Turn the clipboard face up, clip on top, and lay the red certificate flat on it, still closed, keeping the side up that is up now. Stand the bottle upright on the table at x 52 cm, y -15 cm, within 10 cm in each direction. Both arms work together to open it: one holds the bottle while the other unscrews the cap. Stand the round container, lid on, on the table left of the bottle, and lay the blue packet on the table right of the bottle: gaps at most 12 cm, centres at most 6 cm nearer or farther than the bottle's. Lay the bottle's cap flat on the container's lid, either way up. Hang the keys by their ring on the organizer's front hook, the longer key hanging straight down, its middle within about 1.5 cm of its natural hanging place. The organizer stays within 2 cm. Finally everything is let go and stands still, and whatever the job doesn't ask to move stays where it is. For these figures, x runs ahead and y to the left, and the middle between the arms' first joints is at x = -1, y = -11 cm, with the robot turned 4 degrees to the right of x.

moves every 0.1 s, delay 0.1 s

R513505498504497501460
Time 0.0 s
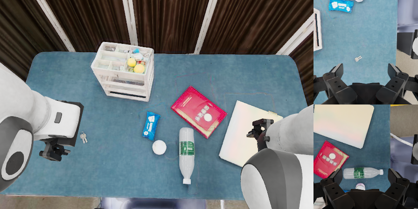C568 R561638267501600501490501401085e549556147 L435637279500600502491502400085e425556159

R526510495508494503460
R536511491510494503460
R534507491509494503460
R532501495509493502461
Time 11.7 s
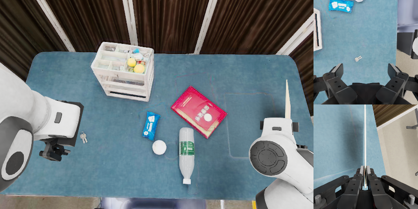C568 R604667277565574519576439479004e555548175 L435637279500600502491502400085e425556159

R483526511497499483496
R485526510497499484496
R487527508497500486496
R487528507498500487496
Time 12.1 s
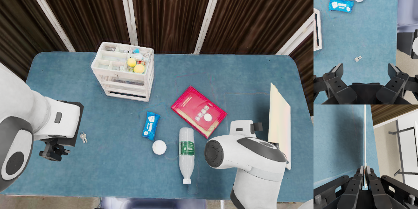C568 R597678279579559516561422485004e553549198 L435637279500600502491502400085e425556159

R487529508498500488496
R487529507497500488496
R489531506495499493496
R490532504494499497496
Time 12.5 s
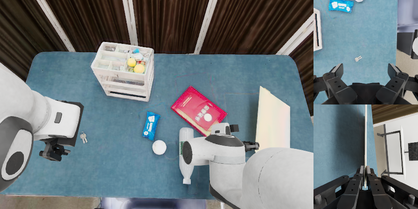C568 R592691282588545515547412490004e549555220 L435637279500600502491502400085e425556159

R492531502493499501496
R494526502494499501495
R494522502495499501494
R496513501497500501493
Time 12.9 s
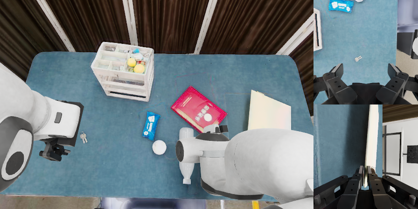C568 R589702283588545513546411498007e547563232 L435637279500600502491502400085e425556159

R496511501497500501493
R496510501497500501493
R496513501497499501493
R496512501497500501492
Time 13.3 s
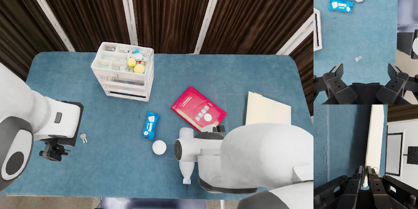C568 R588707283588546511546411502008e546566236 L435637279500600502491502400085e425556159

R496509501
R496508501498500501491
R496509500498499501491
R496509500497499501491
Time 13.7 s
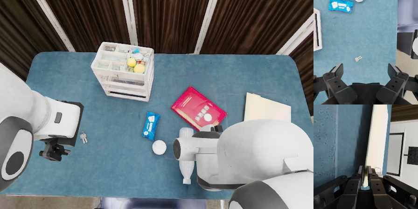C568 R587710283588546510546411504009e546568238 L435637279500600502491502400085e425556159

R497507501
R498504501
R498502501
R498501500
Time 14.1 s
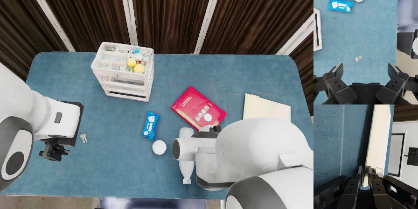C568 R587711283588547510546412506009e546569239 L435637279500600502491502400085e425556159

R498501500
R498501500
R498501500
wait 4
R500498500500500500514
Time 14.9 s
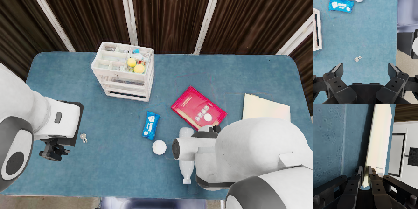C568 R586711283587547510547412506009e546569239 L435637279500600502491502400085e425556159

R500496500500500500508
R494497499501500500509
R488497498501500499505
R485492498
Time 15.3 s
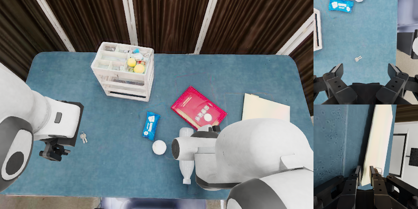C568 R584711283587549510548413507018e545568238 L435637279500600502491502400085e425556159

R485487498
R488475500500500500500
R490466501
R493467502500500501500
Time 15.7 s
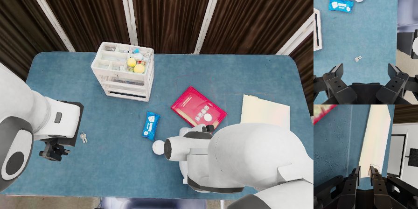C568 R578705283587549511548413507018e543565234 L435637279500600502491502400085e425556159

R488482511497498505500
R483495519493496510500
R480499527492495513500
R481497528493495513500
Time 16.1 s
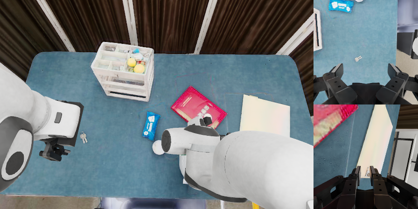C568 R571699289580559511557419515018e544559227 L435637279500600502491502400085e425556159

R481500525493494513495
R480500525492494512495
R481499526492495512500 L513506502499493498500
R480500527492495513500 L527512505499487496500
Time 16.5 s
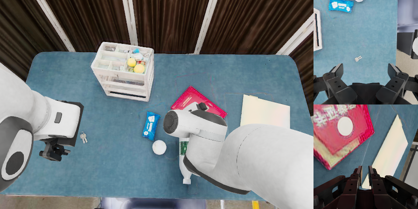C568 R560698302564576511571436531013e547559226 L436637279501600502495502400085e425555160

R480502526491495513500 L536517507499485495492
R480502525491495513500 L534516507499485495492
R479501526492495513495 L531514506498485495491
R479501526492495513495 L532514507498485495500
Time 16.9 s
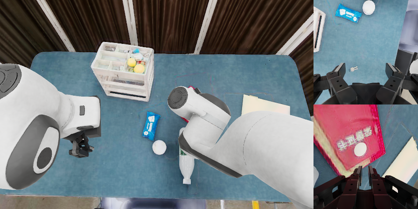C568 R552698312548587507577454543012e549561229 L448643281508600501515500401077e426553164

R481503525491495513500 L534515508498485495492
R479503525491495513500 L533514508499484495500
R478502526491495513500 L532514507499484495493
R479501524490495513500 L533514506499485495500
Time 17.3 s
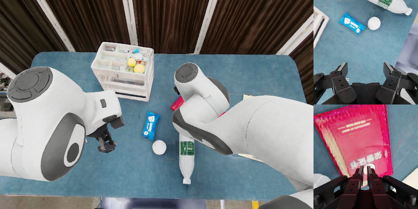C568 R541699324528596500580477556008e552566236 L463649284515599501540495408067e429551172

R479501525490494513500 L533516506499485494493
R479501525490494513500 L533515507499485494500
R478502525491495513495 L532515507499485495494
R478501525490495514495 L533515506498485495500
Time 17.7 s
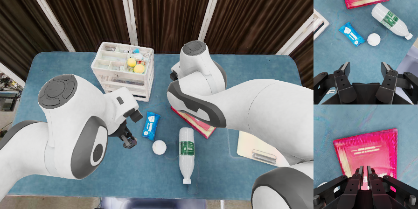C568 R533699334511599491577497564007e556573243 L475655286522598503556490418059e430549178

R479501525490494514495e513534526 L534514507498484495493
R479501525490494513500 L533515507499484495495
R482507522492495511500 L533515508499485495493
R485513516492496510500 L533515506499485495500
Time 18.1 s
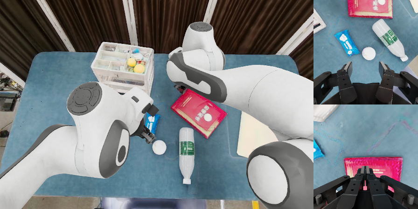C568 R523700346491597479568522570001e560588254 L490662288528596507574483435050e433548187

R492524507494497507500 L532514508499485495494
R498532502495498504500 L533514507499485495500
R501522498 L534515507498485494493
R501507499 L533515507498484494500
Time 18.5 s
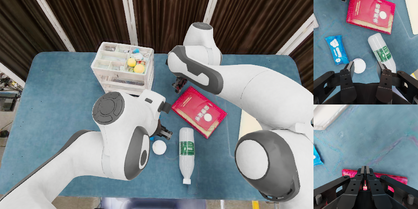C568 R520710348483595472563532571001e560598259 L503667290533594511585475454042e437548197

R502496499 L533515508499484495493
R502498497 L533514507499485495500
R502504496 L534514507499485495492
R502503497 L532515508499484495500
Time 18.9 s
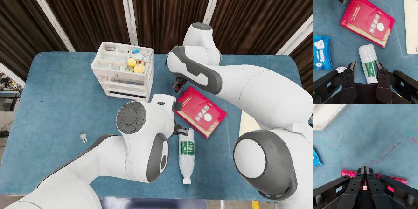C568 R520709348484595473563531571001e560599260 L515673293537592516591469473034e441549207

R502501499 L533515507499484495494
R501499499 L533515507499485495500
L532515508499485495492
L531515508499485496495
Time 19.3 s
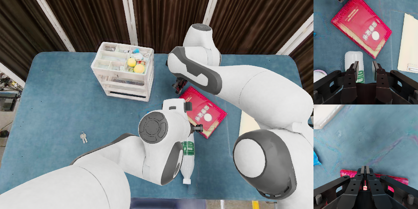C568 R521709348485595472564531570001e560599260 L528678295539589523592461495027e446553219

L532515507499485496493
L533514508499484495500
L532515509499484495494
L531516509499485495500
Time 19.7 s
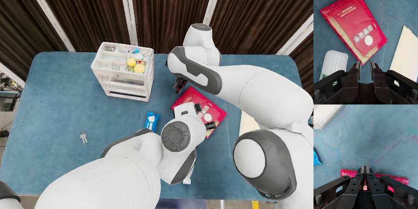C568 R521709348485595472564531570001e560599260 L543685298539587531587454519017e459560224

L532515508499485495493
L532514508499484495500
L532515508499484496493
L533515508499484496500
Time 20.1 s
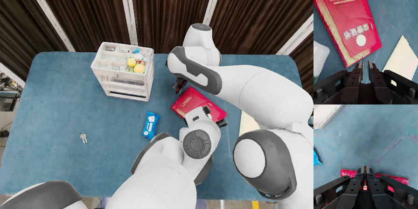C568 R521709348485595472564531570001e560599260 L556691300537585538577449539010e475568221

L532515509498485496492
L530515509499485496500
L518509507500491497500
L513511504500493498500
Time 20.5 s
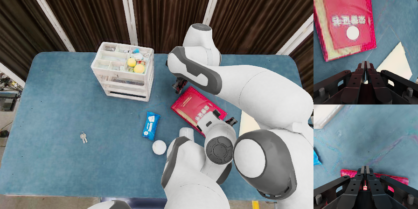C568 R521709348485595472564531570001e560599260 L568697302534583543565446553002e488578215

L509513505499492498500
L512515506499493498500
L510515500500496499490
L501512502
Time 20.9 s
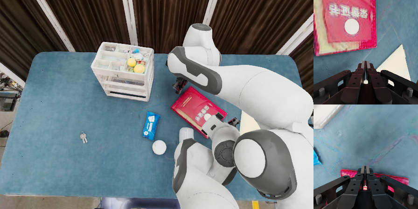C568 R521709348485595472564531570001e560599260 L571702303533583545559445559002e493584213

L498509503500498499498
L501509501
L501508501
L501508502500499500499
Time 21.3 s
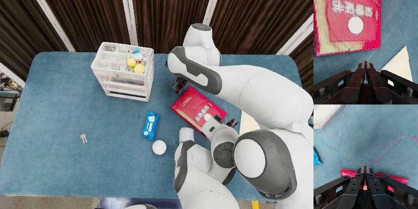C568 R521709348485595472564531570001e560599260 L571706303533583545557445560001e495587214

L501508502
L501508501500498499499
L500505500
hold
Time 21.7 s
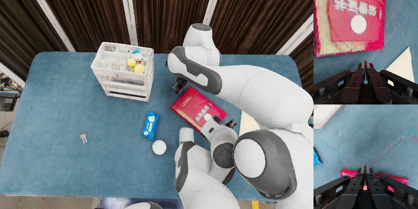C568 R521709348485595472564531570001e560599260 L571708303532583546556444562001e496589214

hold
hold
R499503500 L499502502
R499506500 L499505502
R499507500 L498506503
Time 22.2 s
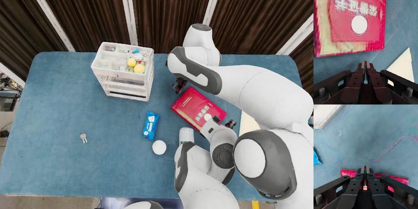C568 R521710347485595472564531570001e560599260 L570709304532583546555444562001e496590215

R500508501 L499507503
R500507502 L499507502
R500506502 L499506502
R499505501 L499504501
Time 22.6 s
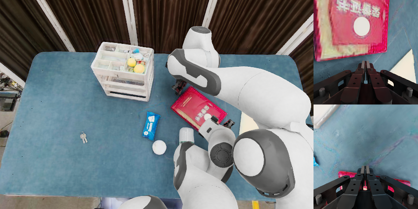C568 R521712347484595472564531570001e560601260 L570711304532583546555444562001e496591217

R500504501 L500503501
R500504501 L501504501
R500504501 L501505501
R499504501 L500505501
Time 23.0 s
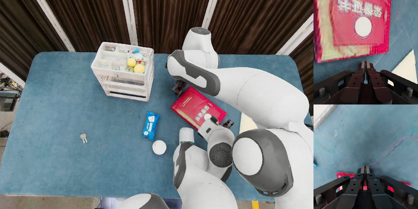C568 R521713347485595472564531570001e560601261 L570713304532583546555444562001e496591218

R500504501 L500504500
R500505501 L500503501
R500505502 L500504501
R500506502 L500505501
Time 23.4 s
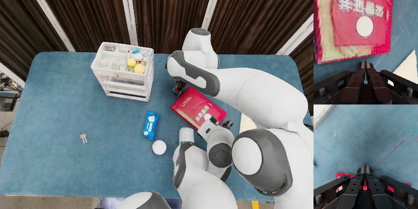C568 R521714347485595472564531570001e560602261 L570714304532583546555444562001e496592218

R500500500 L500500500
hold
hold
hold
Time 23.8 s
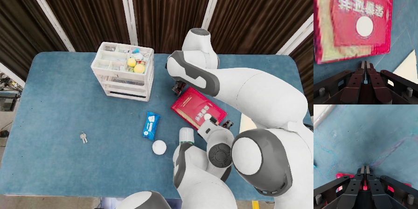C568 R521714347485595472564531570001e560602261 L570714304533583546555444562001e496592218

hold
R500501500
R500503501
R500504501
R500505501
R500506501
R500500500
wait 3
R503500498
R505500496
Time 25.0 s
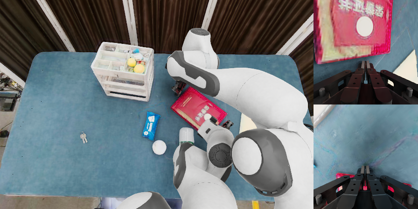C568 R521714347485595472564531570001e560601261 L570714304532583546555444562001e496592218

R507500495
R506500494
R505500494
R505500494
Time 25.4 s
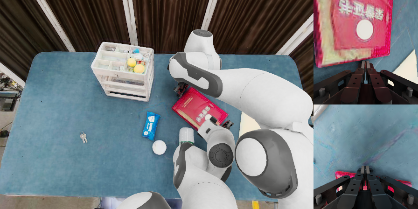C568 R523714346485595472564531570001e561600260 L570714304532583546555444562001e496592218

R506500494
R507500493 L498500502
R508500492 L497500503
R509500491 L496500504
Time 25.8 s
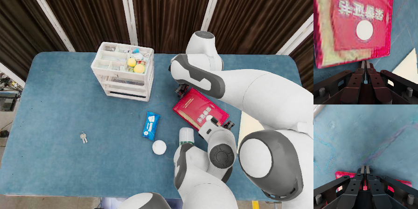C568 R524714345484595473564530570001e562598259 L571714303533583545556444562001e497592218

R510500490 L493499506
R510501490 L491499508
R510499490 L490497509
R510496491 L489495510
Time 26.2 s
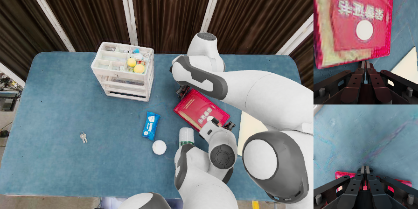C568 R525714344484595474564530571001e563596258 L571713303533583545556444562001e496592217

R510487491 L489485510
R510479491 L489478510
R514482491497501499499 L491481507501501502499
R518491491497502499499 L493490505501502502499
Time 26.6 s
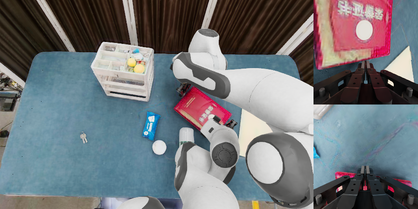C568 R525707344483595475565530570001e564593256 L572706303534583544556444561001e495589216

R525501493497504499499 L497499503502504501499
R528502493497506499499 L500500503502505501499
R533501494497508499499 L502499503501507500499
R536501493498508499499 L504498502501508500499
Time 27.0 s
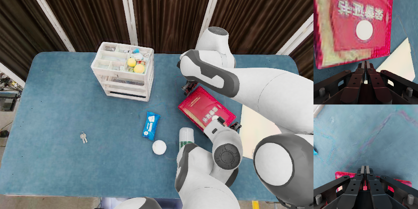C568 R532707344481595476570531565001e567592255 L575707300536583542561445557001e494587217

R537501492497508499499 L506497502501508500499
R537501492497509499499 L506498502502508501499
R538501491497509499499 L506499502502509501499
R537501491497509499499 L506499503501509500499
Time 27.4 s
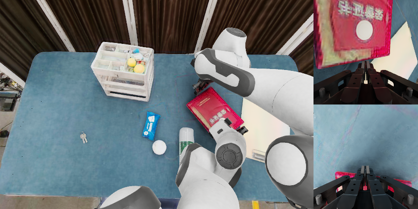C568 R545707345478595479578531555001e572591253 L581706295542583537568445548001e492587221

R536501490497509499499 L506499504501509499499
R536501490497508499499 L507497505502509500499
R536501489497508499499 L507497505502508500499
R537501488496509500499 L508498505502508500499
